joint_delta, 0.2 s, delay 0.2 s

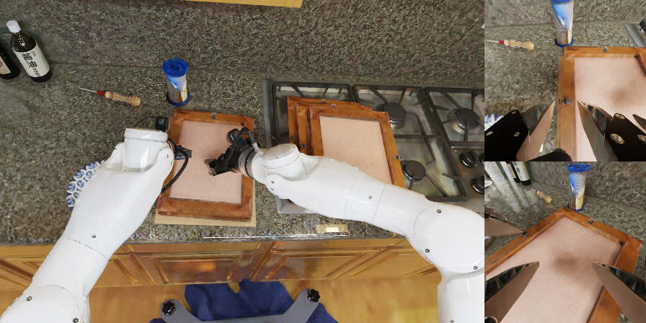R joints 17 -84 -30 -69 135 22 -22, 640 129 85, 60 40 -70, 53 -85 -3, 85. L joints -14 -39 16 -77 -120 50 26, 656 276 84, 57 -7 -82, -14 -99 -2, 39. Camera 151 199 878, 50 -14 -86, -10 -99 11

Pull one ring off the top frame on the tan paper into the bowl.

R473467483541472505528499 L496500506496494493511499
